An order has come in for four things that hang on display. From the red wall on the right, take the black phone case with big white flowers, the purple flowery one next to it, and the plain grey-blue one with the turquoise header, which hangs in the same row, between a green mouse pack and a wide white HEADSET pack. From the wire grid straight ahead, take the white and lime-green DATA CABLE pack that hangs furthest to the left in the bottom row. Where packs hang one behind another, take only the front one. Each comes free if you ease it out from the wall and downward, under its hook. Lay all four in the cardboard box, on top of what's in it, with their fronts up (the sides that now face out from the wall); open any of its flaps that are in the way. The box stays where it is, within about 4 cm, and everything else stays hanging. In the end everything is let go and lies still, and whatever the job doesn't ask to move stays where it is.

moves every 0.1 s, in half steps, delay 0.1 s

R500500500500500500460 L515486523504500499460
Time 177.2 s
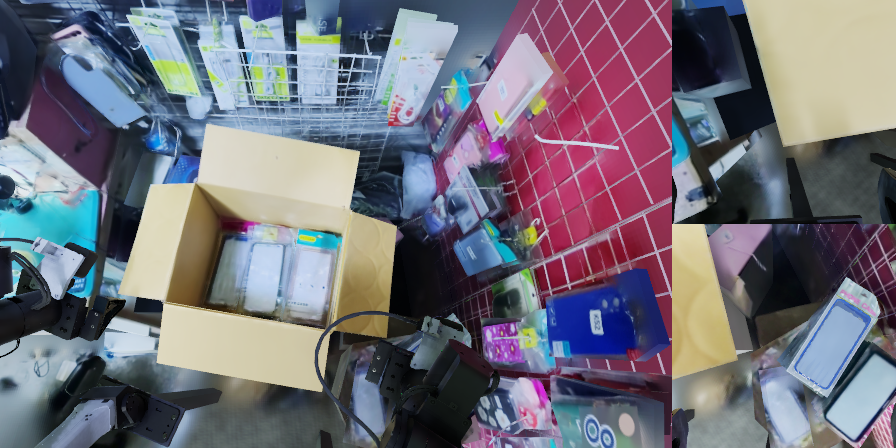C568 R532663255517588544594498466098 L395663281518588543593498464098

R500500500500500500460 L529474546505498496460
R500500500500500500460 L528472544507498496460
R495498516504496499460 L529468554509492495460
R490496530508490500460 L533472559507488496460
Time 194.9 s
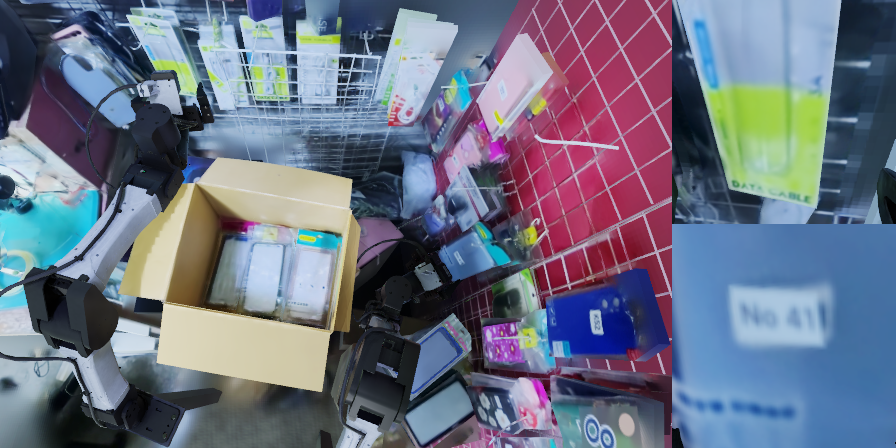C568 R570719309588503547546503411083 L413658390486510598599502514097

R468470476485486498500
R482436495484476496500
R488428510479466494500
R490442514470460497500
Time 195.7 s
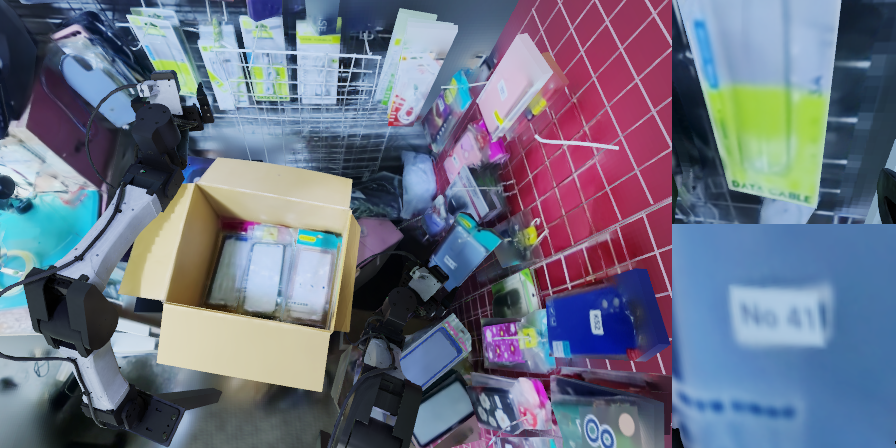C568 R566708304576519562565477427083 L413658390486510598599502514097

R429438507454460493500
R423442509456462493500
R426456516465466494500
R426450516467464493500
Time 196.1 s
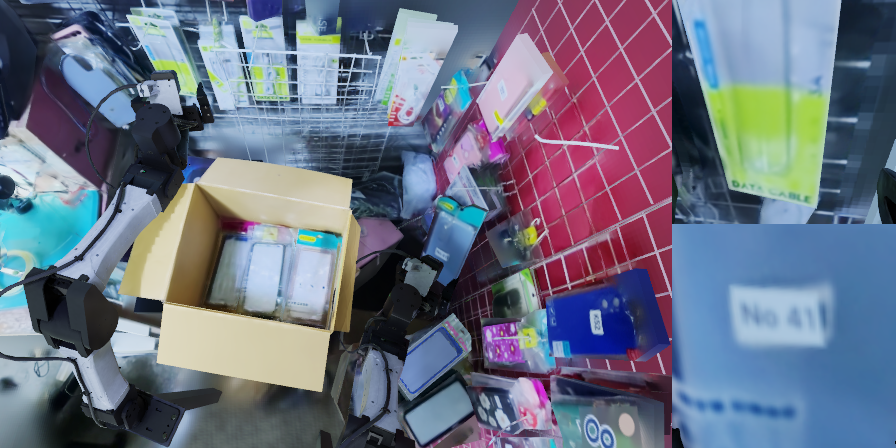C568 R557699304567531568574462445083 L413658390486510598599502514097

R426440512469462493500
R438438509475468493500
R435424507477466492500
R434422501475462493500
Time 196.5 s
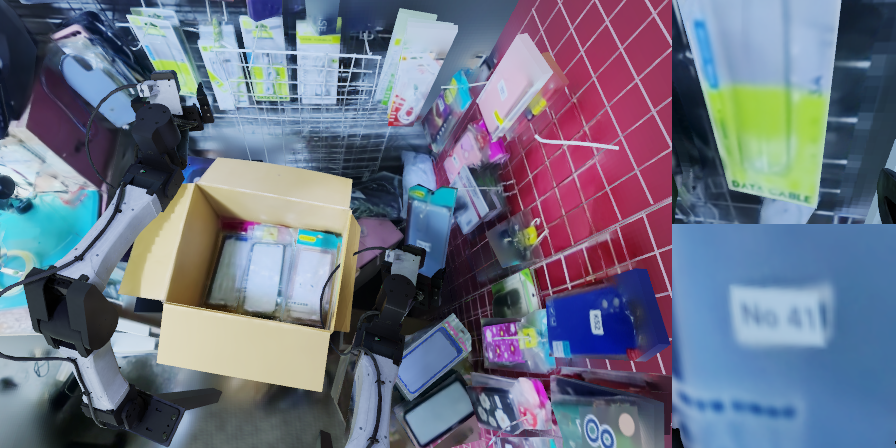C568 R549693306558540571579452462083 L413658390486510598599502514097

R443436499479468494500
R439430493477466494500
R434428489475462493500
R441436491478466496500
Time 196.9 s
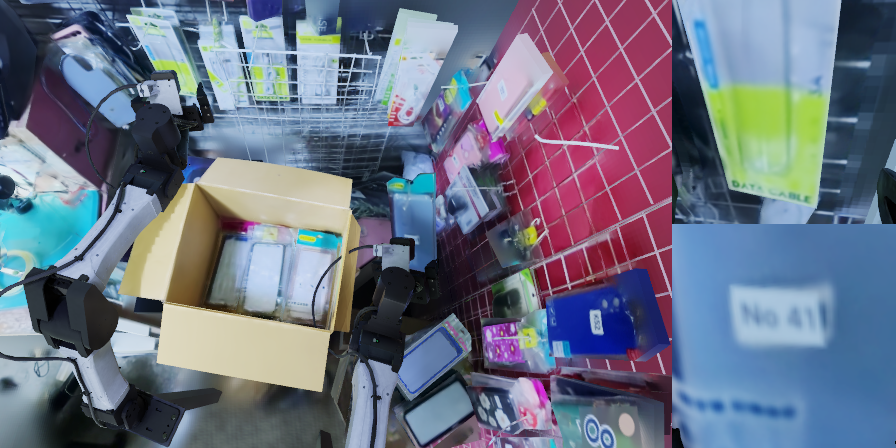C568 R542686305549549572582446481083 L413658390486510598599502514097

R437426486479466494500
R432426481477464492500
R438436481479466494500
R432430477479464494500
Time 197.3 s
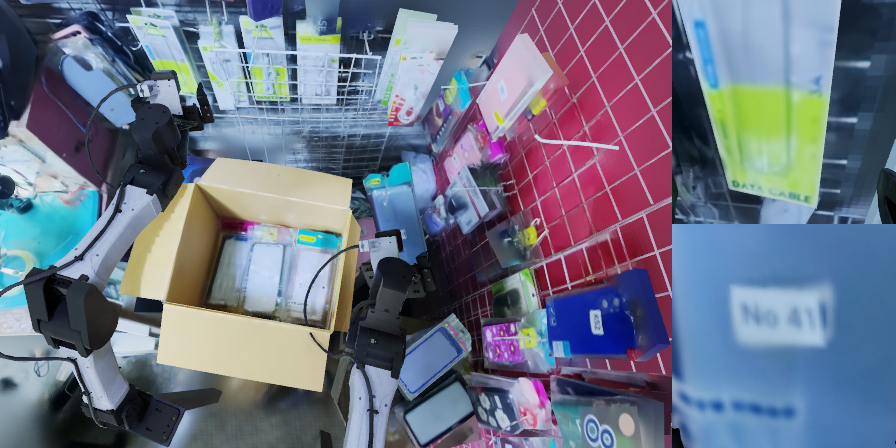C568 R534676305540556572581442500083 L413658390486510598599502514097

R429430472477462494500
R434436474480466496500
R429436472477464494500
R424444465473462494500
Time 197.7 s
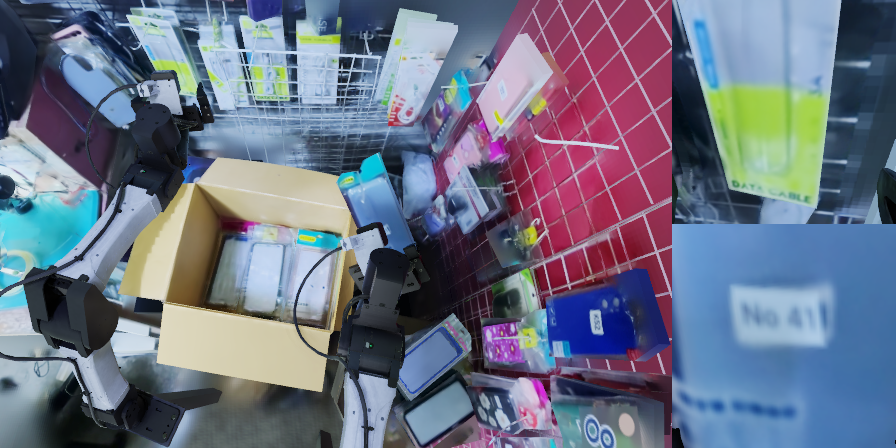C568 R527667302532562571578440518083 L413658390486510598599502514097

R434458470477466494500
R430468469474464496500
R425480466465460494500
R411480469462454493500
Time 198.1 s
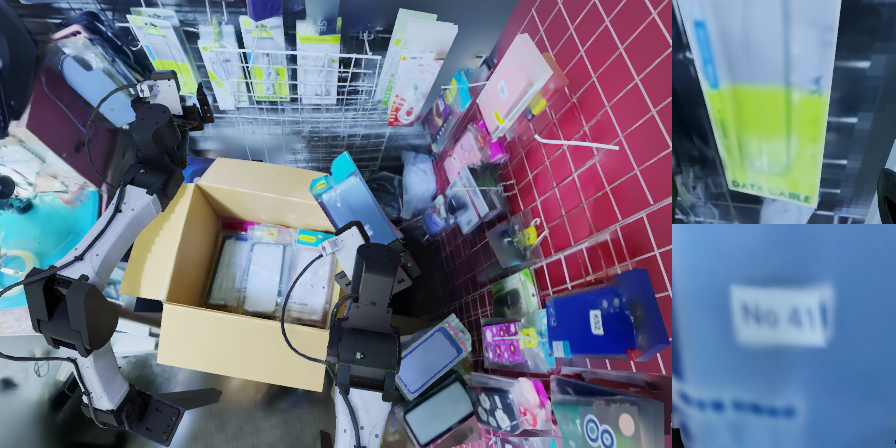C568 R518659299524569568571439536083 L413658390486510598599502514097

R404482467462452493500
R400504468460452491500
R398520473457454490500
R423526475467466493500
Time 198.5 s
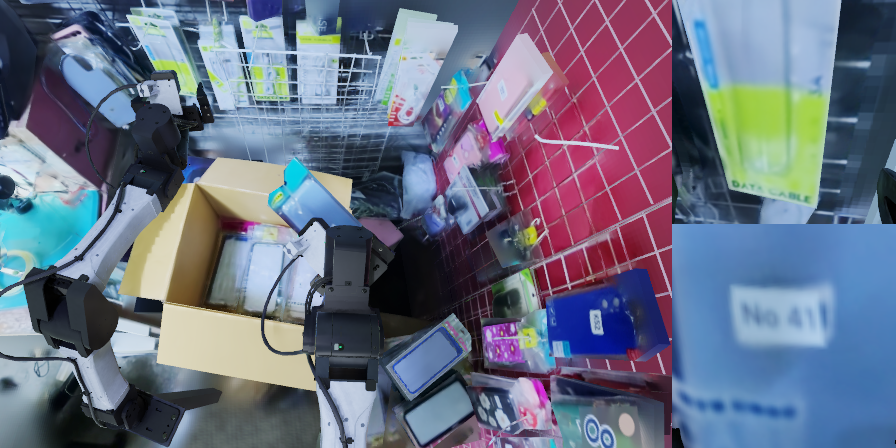C568 R503655299514578561556443560083 L413658390486510598599502514097

R431536479469468493500 L500500513
R433538481469468493500 L499502523
R438528490477472494500 L498502528
R433542493474468497500 L497510537
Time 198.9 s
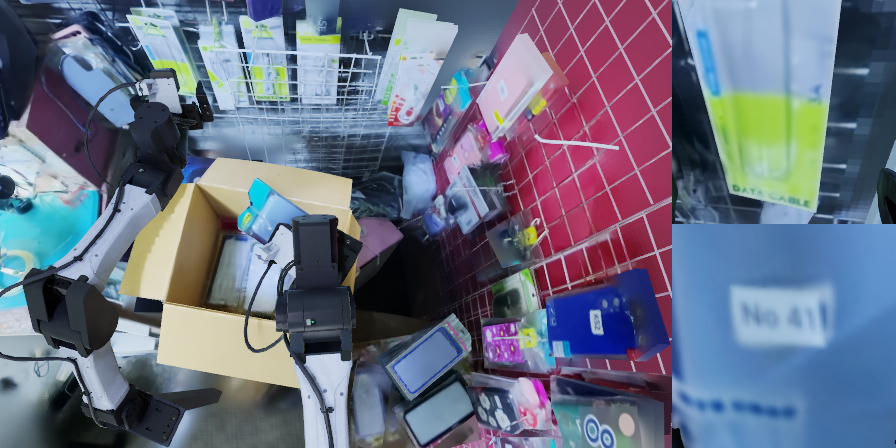C568 R493661299509586551543451575083 L413654390486507599599500514097

R438554490470468499500 L495536545492500502500
R448546493475472499500 L495554545488500502500
R456560493471472502500 L496558543486500502500
R465568490468474506500 L495554539488500502500
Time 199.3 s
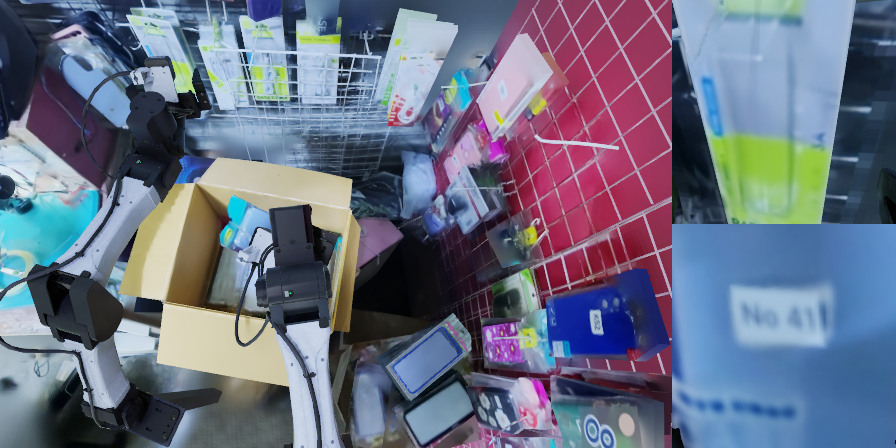C568 R486670299507592540532460586083 L412653394485507599599500515097

R472568490469476507500 L497544537492500502500
R482578489467480508500 L494542535492500502500
R490582486466484511500 L494542535492502502500
R493580483466488511500 L493542533492502500500
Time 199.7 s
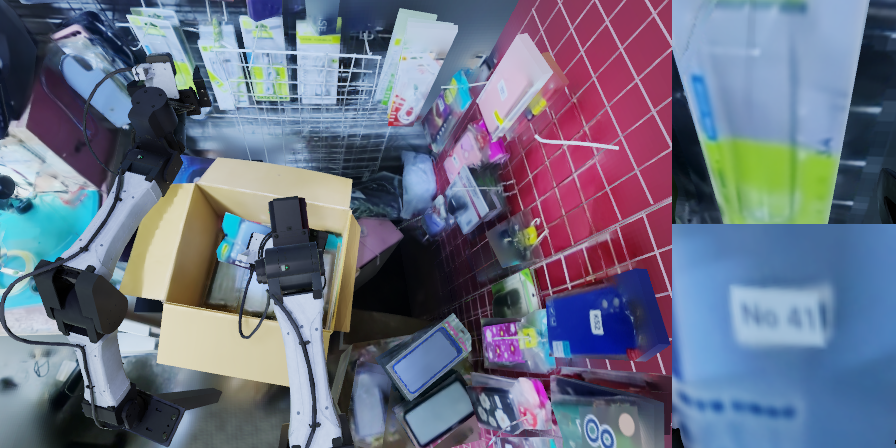C568 R484681300503596527524473593083 L411653397485507599599500515097

R499580484466492511500 L493542533492502500500
R497576482467494510500 L493544533492500502500
R494562479471494509500 L495544533492500502500
R491550478475494508500 L497546532490502503500
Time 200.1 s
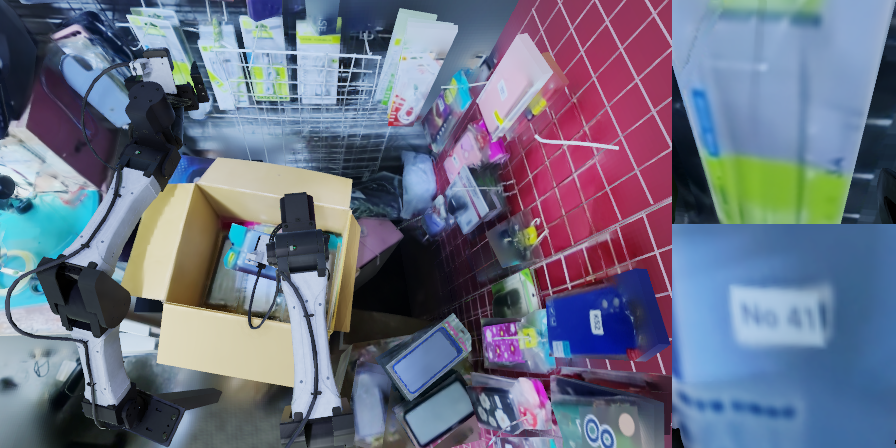C568 R485693301502599515523485596083 L410652399485506599599500515097

R491542478477496507500 L497544530490502501500
R490538476477496507500 L494542529490502503500
R490534476479498506500 L496544526492500502500
R492528475481498506500 L497546526490500503500
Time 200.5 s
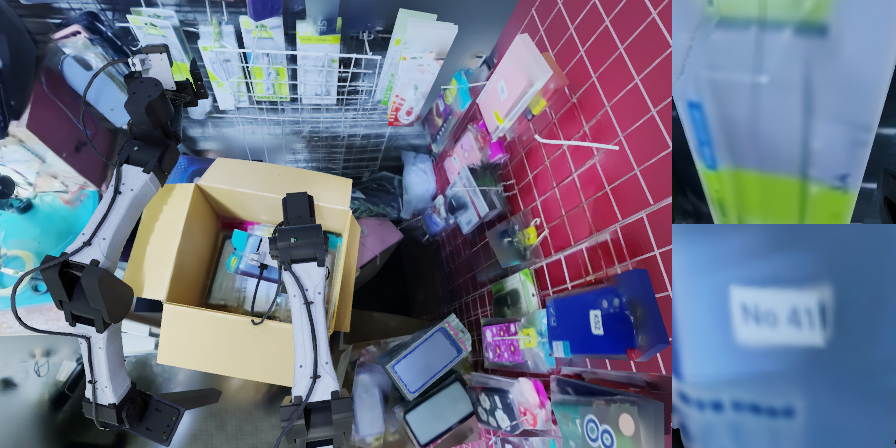C568 R485698301502600510522490597083 L410651400485506599599500515097

R492524475481498506500 L499548525490500503500
R492524475481498506500 L497546526490500503500
R492528475481498506500 L497544524492500502500
R493522477483498507500 L497544524492500502500
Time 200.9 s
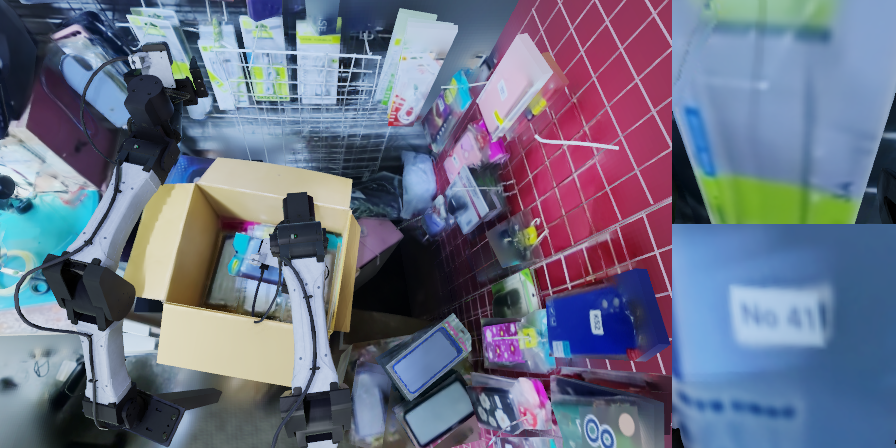C568 R485702301502600506522494597083 L410652401485507599599500515097

R493514477485498507500 L496544522492500502500
R493510477485498507500 L496542522492500502500
R491510478485498507500 L496542522492500502500
R493508477485498507500 L496542522492500502500
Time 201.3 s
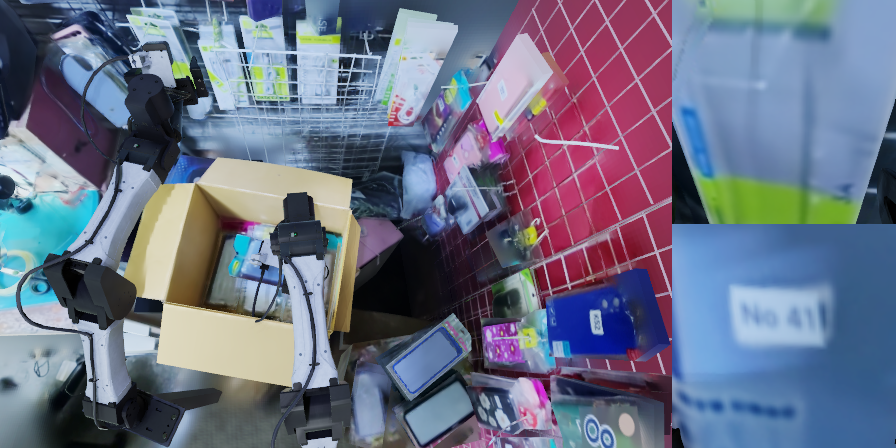C568 R485702301502600505522495597083 L410652402485507599599500515097

R493506477487498506500 L495540516492500502500
R495504478489498505500 L499530509494500502500
R499502482490500503500 L503512503
R498502488494500502500 L504500501
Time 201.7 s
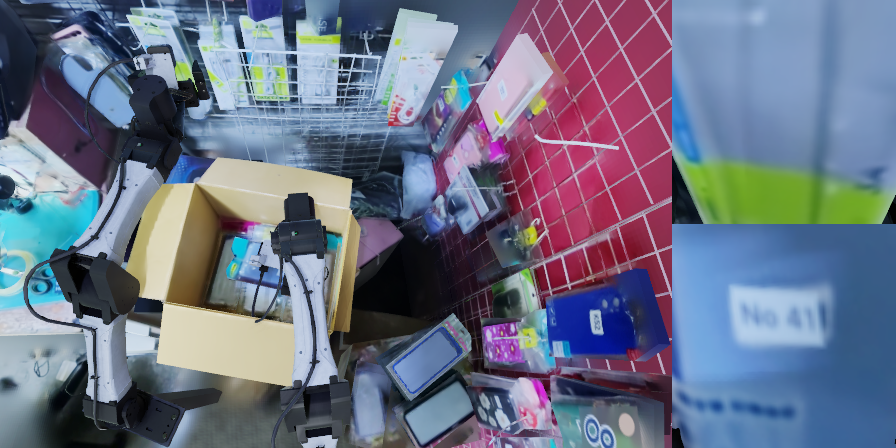C568 R484703299499600501521499598083 L409657404485510598599501515097

R500502494 L504500501
L504500501
hold
L504498499
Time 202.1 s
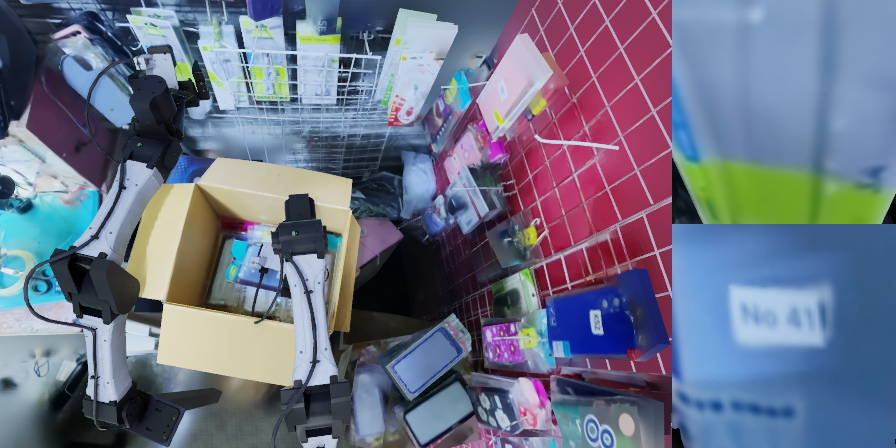C568 R484703298499600499521501598083 L409657404485511598599502515097

hold
R500502500500500500514 L502498499500500500494
R500502500500500500510 L500498500500500500494
R500502500500500500505 L500498500500500500489
L500498500500500500489
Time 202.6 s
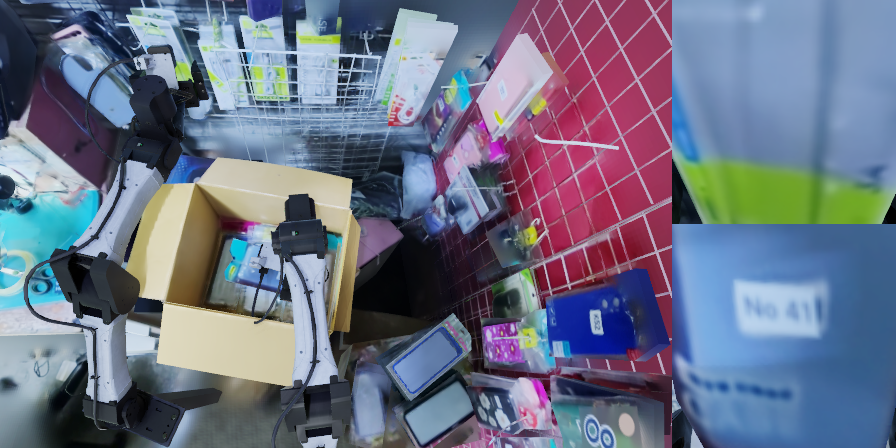C568 R484703298499600499521501598093 L409657404485511598599502515089

R501502502 L500498500500500500489
R501502502 L500498500500500500489
R500472500511500501500 L500500500500500500489
R499442498520500502500 L500502500500500500489
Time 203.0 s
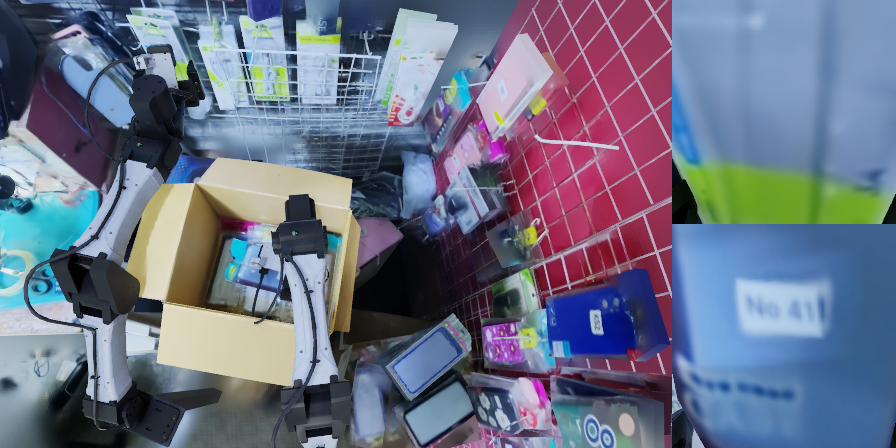C568 R484704298499600498521502598093 L409657404485510598599502515075

R499436502521500502500 L500502500500500500489
R497408505530502503500 L500502500500500500489
R497394505536504502500 L500502500500500500489
R498402507534504502500 L498502501500500500494
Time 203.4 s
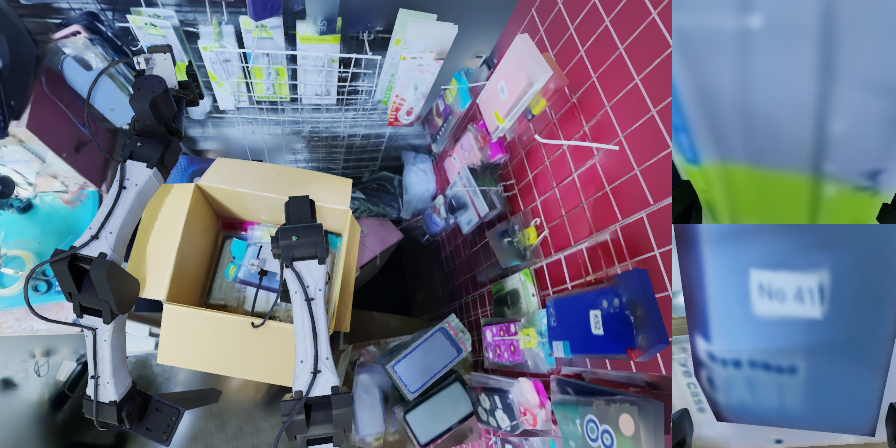C568 R484697297498600504521496598093 L409657404485510598599502515072

R496394514542514500500 L500502500500500500494
R494390523547524498500 L500502500500500500494
R499392530551534497500 L500502500500500500504
R499392532553540496500
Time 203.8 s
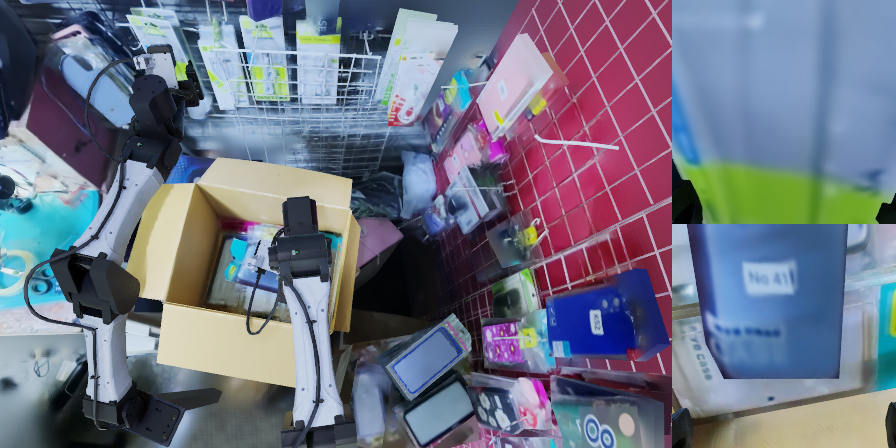C568 R485686298500598519528482594093 L409657404485510598599502515072

R506396527552544499500
R513400521552546501500
R526404509551548501500
R534404500552550501500
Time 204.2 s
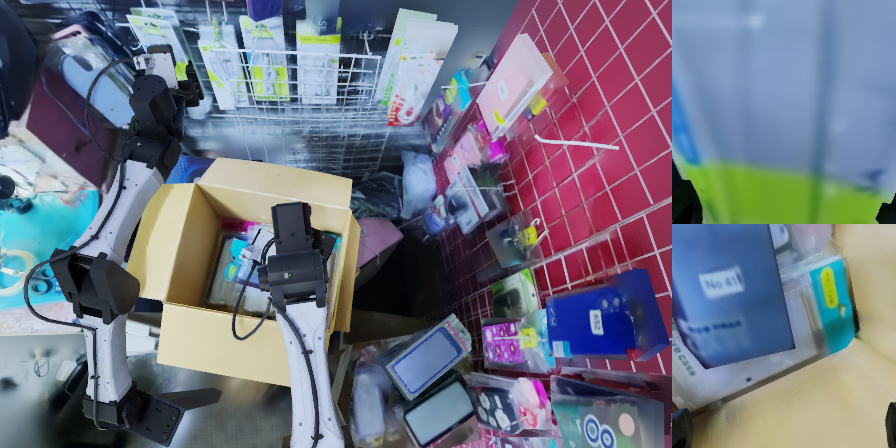C568 R487676298506593535545466583093 L409657404485510598599502515072

R541404492553550503500
R547406483553550503500
R552410480555550502500
R556414479555552502500
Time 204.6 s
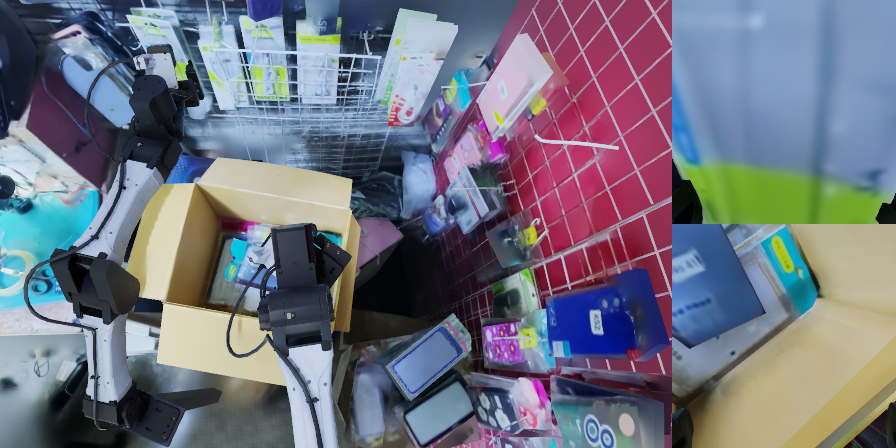C568 R493667293516586548560453565093 L409657404485510598599501515072

R557416481557552503500
R559416482559552503500
R559420482559552503500
R559422482562552504500
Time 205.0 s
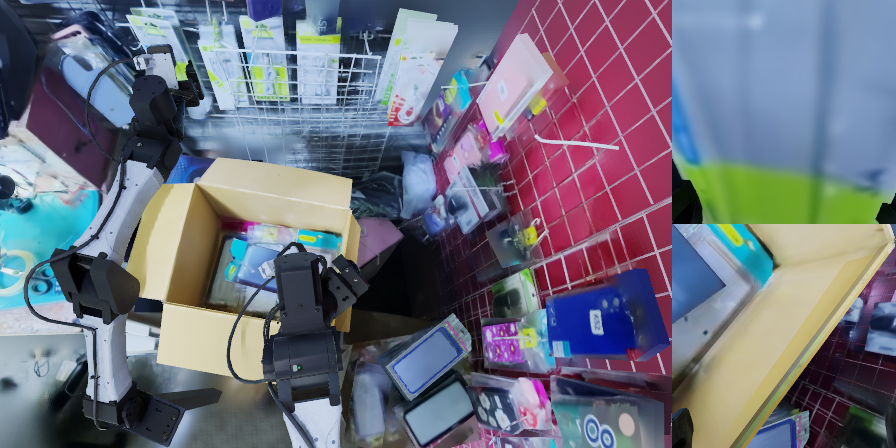C568 R500662286528577557571443542093 L409657404485510598599501515072

R562426483562552504500
R563430481564552504500
R565436480564552504500
R566442478566550503500
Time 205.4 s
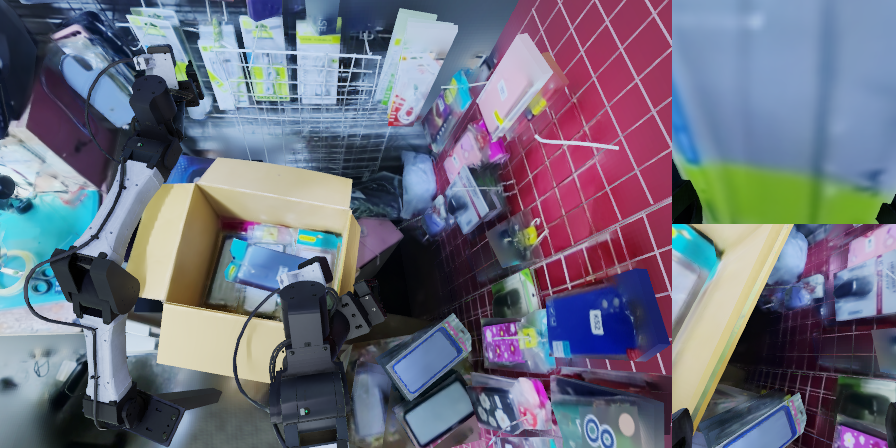C568 R508659280541566563576438516093 L409657404485510598599501515072

R570448476566552503500
R570452475568552502500
R569458473567550500500
R570464470569550500500
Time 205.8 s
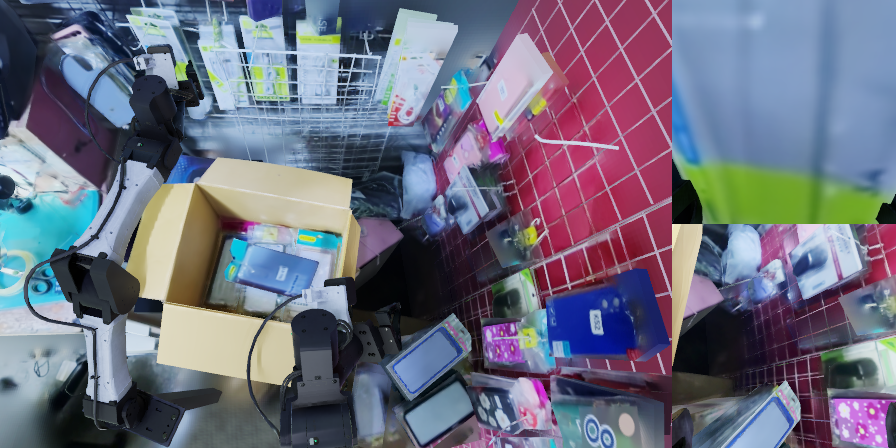C568 R518662274555554564576436489093 L409657404485510598599501515072

R570466468569550500500
R569464466571550499500
R567466465573550499500
R566468461575550498500
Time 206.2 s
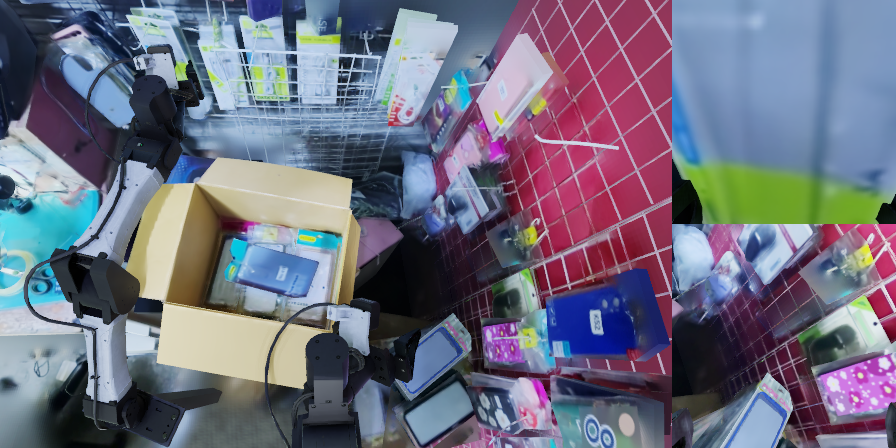C568 R526667268567544560571439465093 L409657404485510598599501515072

R562470458574548496500
R562470456576548496500
R561472452578546495500
R560472450578546495500
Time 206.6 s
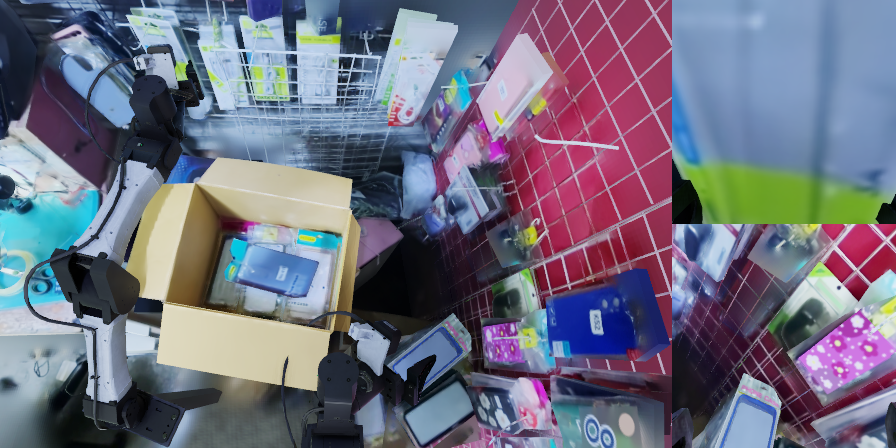C568 R536674260581529551558447438093 L409657404485510598599501515072

R556474445578544495500
R552472444579544493500
R549476441579544493500
R546476440581544490500
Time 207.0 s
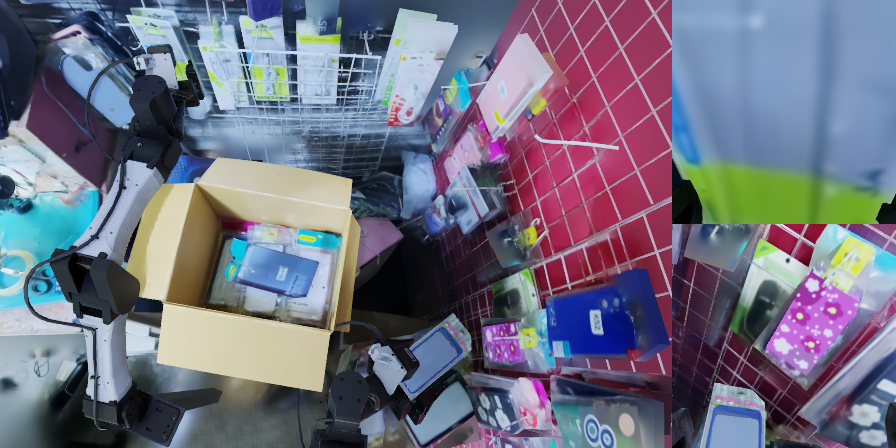C568 R545681252590518539543461419093 L409657404485510598599501515072

R541484437579542491500
R538494434574540490500
R526482448564532491500
R525486451556530491500
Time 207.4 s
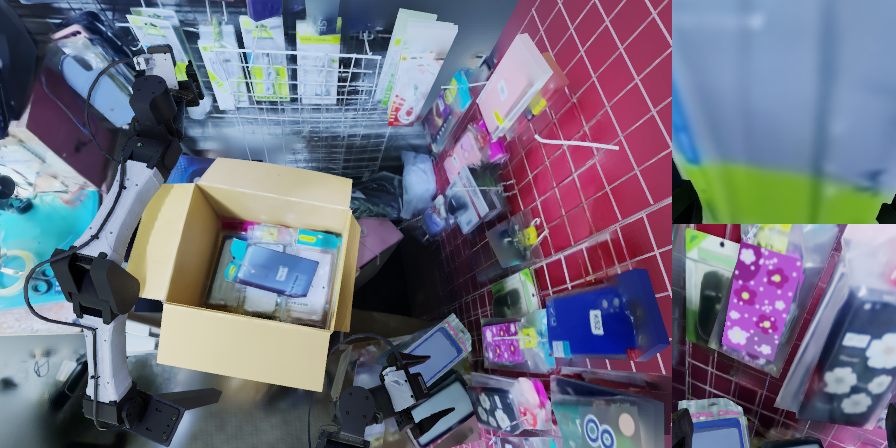C568 R551689243597509524526475407093 L409657404485510598599501515072

R523492453551526491500
R526508448544526493500
R516494462538520493500
R521474473539516492500
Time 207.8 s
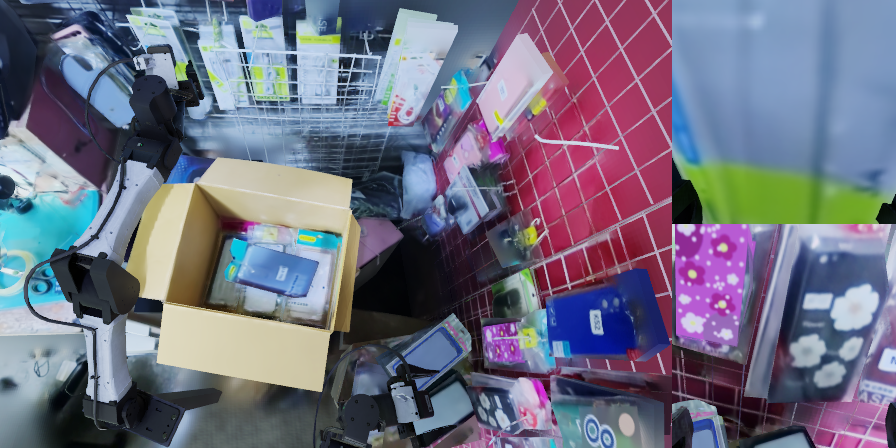C568 R554695236599507514515481403093 L409657404485510598599501515072

R525470478539514490500
R528478477533514492500
R523482485529508493500
R516474491531506491500
